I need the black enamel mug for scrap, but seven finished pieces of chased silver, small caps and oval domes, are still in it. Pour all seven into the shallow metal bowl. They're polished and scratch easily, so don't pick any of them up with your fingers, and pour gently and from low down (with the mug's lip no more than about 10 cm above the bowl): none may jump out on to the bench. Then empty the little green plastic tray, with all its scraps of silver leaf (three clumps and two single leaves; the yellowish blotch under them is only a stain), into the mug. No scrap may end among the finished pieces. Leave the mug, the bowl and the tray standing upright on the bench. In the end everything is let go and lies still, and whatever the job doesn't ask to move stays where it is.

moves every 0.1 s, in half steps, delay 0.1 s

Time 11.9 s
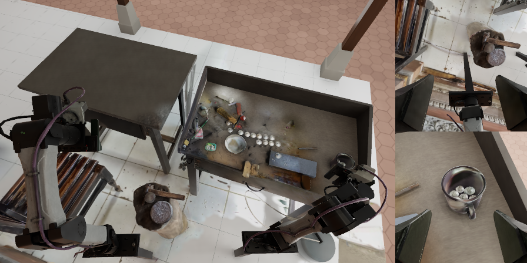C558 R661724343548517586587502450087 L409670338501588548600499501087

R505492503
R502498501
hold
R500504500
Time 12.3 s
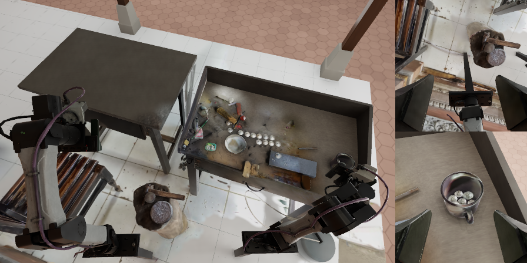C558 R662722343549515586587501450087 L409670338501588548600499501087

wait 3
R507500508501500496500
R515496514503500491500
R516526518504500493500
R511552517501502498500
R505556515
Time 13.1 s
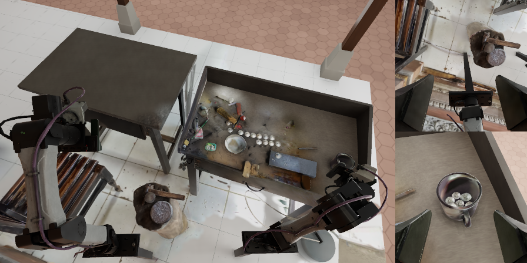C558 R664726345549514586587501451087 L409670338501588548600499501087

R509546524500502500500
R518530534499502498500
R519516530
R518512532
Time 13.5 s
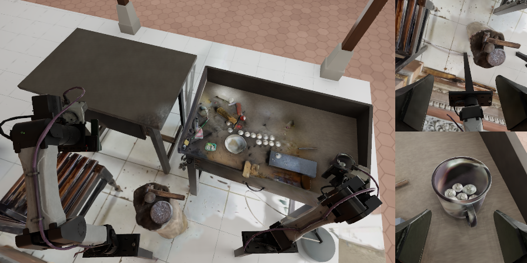C558 R665735349547516587588503452087 L409670338501588548600499501087

R517506530
R520506534
R515506529
R511508522
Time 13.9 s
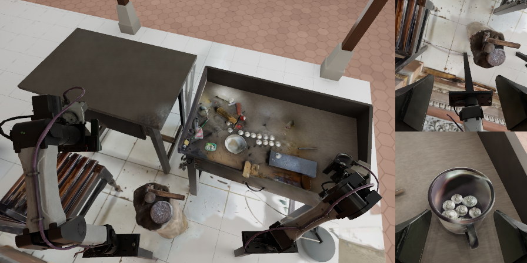C558 R668735354547515587588501452087 L409670338501588548600499501087

R507510517497504505500
R505514515497502505500
R504518513496502507500
R502522514496502507500
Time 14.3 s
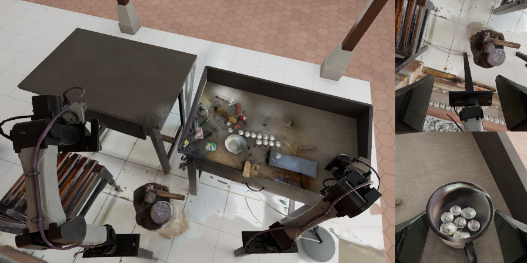C558 R670733357548512587588500452087 L409670338501588548600499501087

R500522513496502507500
R498522509494502508500
R497522503494502508500
R496522501494504508500
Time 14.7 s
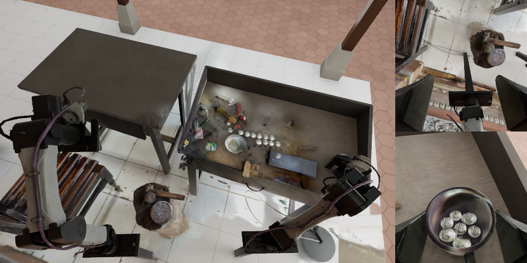C558 R671733359547511587588499452087 L409670338501588548600499501087

R494524500495504510500
R494524500495504510500
R494524500495502510500
R493520498494502508500
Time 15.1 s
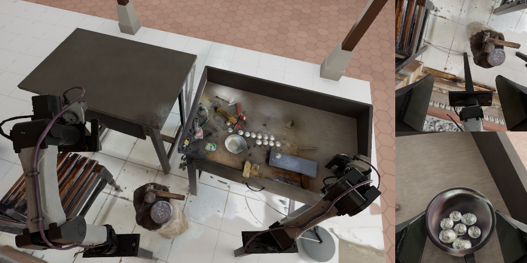C558 R671734359548512587588500452087 L409670338501588548600499501087

R495516497495502506500
R498510499
R498504499
hold
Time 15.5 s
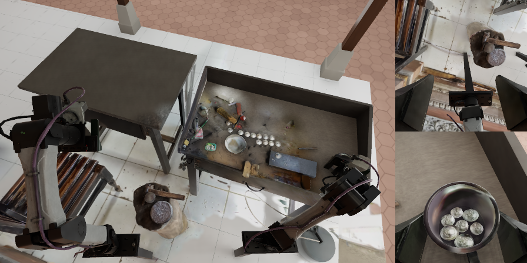C558 R671736359548515586587502451087 L409670338501588548600499501087

hold
hold
hold
R499500498500498500460
R498500499500498500460
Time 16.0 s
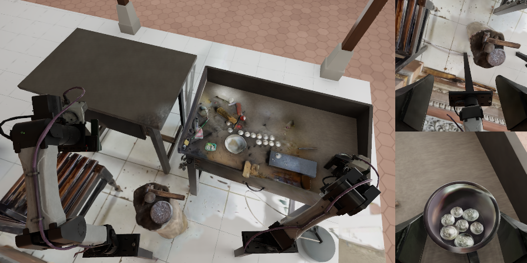C558 R671736359548516586587502451081 L409670338501588548600499501087

R499500498500500500460
R499500498500500500460
R499500498500500500460
hold
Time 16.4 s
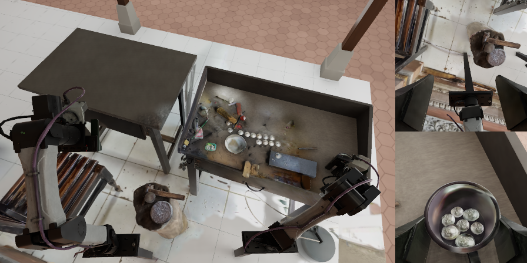C558 R671736359548516586587502451076 L409670338501588548600499501087

hold
R497504497497500503490
R494510495494500508490
R485498492487496512490
R476488488478492517490
R451454496472482510490
R431420506470472498490
R404412520469460488490
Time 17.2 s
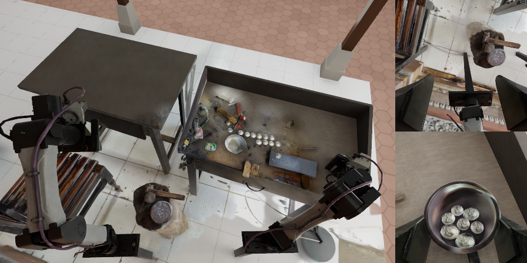C558 R668735357545528585588504452076 L409670338501588548600499501087

R386414532472450483490
R380438532470444484490
R383456527471444486490
R391456526472444483490
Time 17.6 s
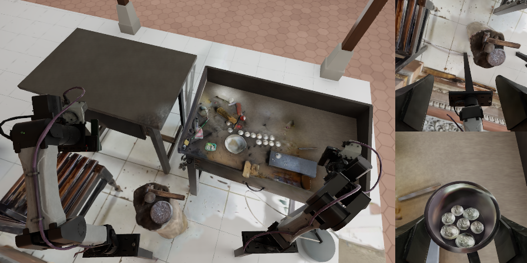C558 R651726360529541587595495471076 L409670338501588548600499501087

R398444530478442482490
R401434533483440478490
R403432531485440479490
R402438527488440481490
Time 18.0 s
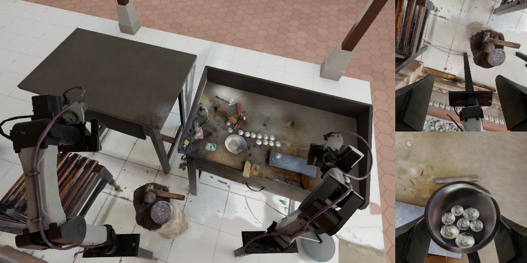C558 R636725363509555583599489497076 L409670338501588548600499501087

R404440527489440483490
R403444525490438482490
R403442525491438484490
R403444525494436485490
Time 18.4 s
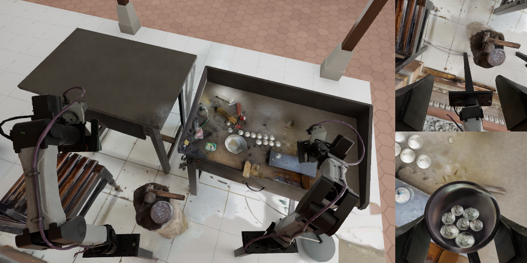C558 R622723367491564576596484524076 L409670338501588548600499501087

R402448523494438487490
R402458521493438492490
R399468519492438494490
R397478520491436497490
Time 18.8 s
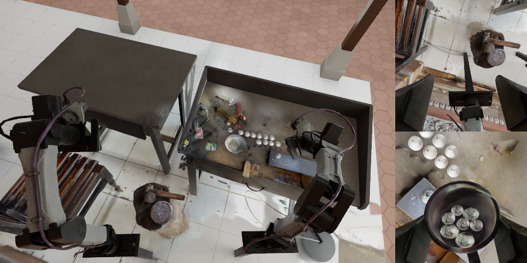C558 R609718370476570567584480551076 L409670338501588548600499501087

R397482518491436497490
R394482517491436498490
R392482515492438500490
R389484514492438502490
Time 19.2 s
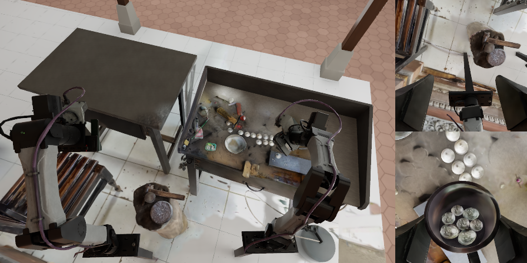C558 R595718374462576552565482574076 L409670338501588548600499501087

R387486513492438502490
R386488517493440504490
R387490519493442506490
R401494517496450507490
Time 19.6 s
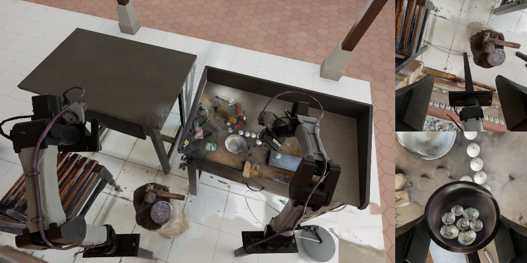C558 R580719379452580536541484590076 L409670338501588548600499501087

R412498512497458509490
R434502503497468509490
R448504501497474511490
R464496498499482511490
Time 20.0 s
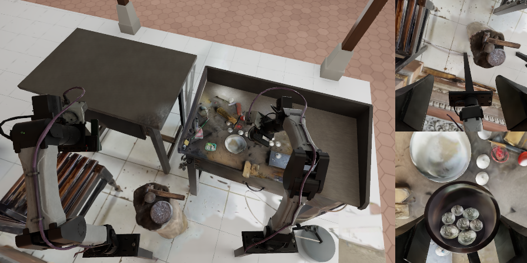C558 R569723382448582524524487596076 L409670338501588548600499501087

R472486496500486513490
R476478497502490512490
R476476497502490512490
R476476497502492512490
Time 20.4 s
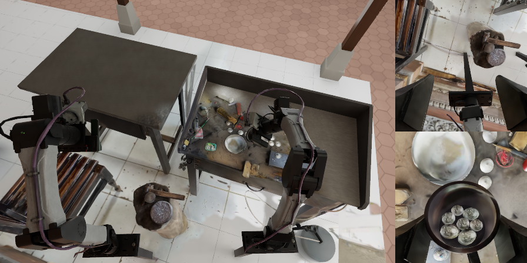C558 R568725382447582522521487597076 L409670338501588548600499501087

R476476497502492512490
R478480496501492510490
R484488494500494508490
R488494495
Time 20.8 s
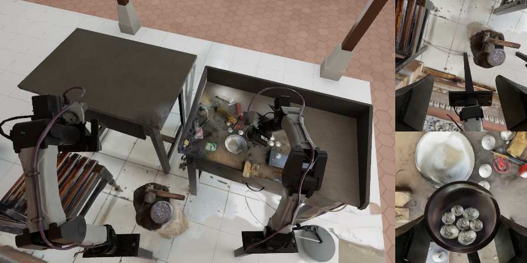C558 R566722383443580521519487597076 L409670338501588548600499501087

R495498497
hold
hold
hold
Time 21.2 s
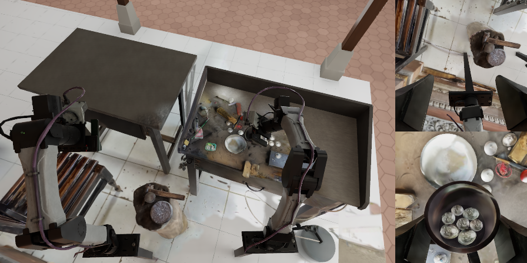C558 R565722382441578520518488598076 L409670338501588548600499501087

hold
R513504500498504488490
R525510501497508476490
R526512503499508461490
R526512505499508448490
R525514505501510441490
R527514507503512439490
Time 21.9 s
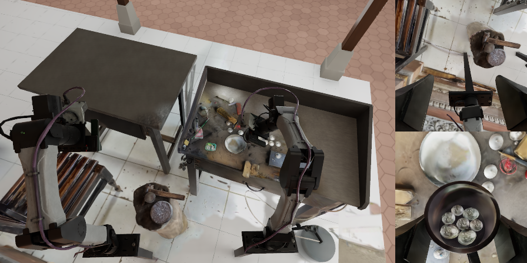C558 R565724381452586518514488598076 L409670338501588548600499501087

R534516509504514436490
R538520508505514434490
R538522508505514432490
R537528506505516432490
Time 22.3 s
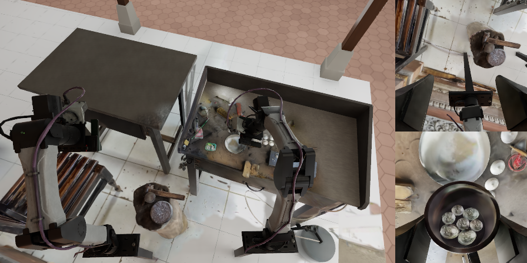C558 R563726380475595516508486599076 L409670338501588548600499501087

R535532504505516432490
R535532504504516430490
R531524507504514436490
R528516508505512440490
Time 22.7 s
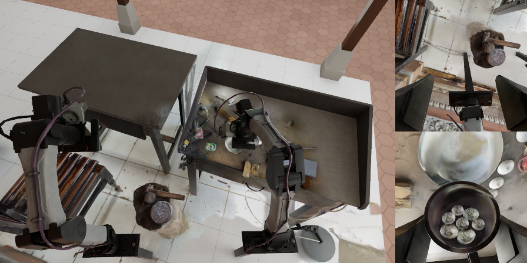C558 R561731379499599514503486599076 L409670338501588548600499501087

R528500517510512449490
R529488514512510455490
R532486509509510460490
R537488504507512460490
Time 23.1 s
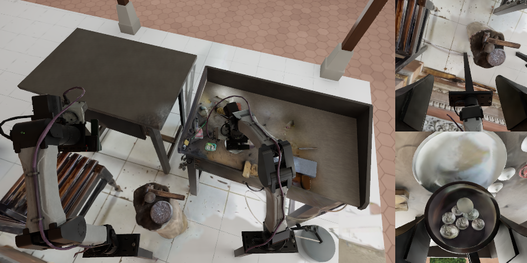C558 R558733381515598516499484599076 L409670338501588548600499501087

R536490502506512463490
R537490499506512463490
R535488498504510463490
R535486498506510463490
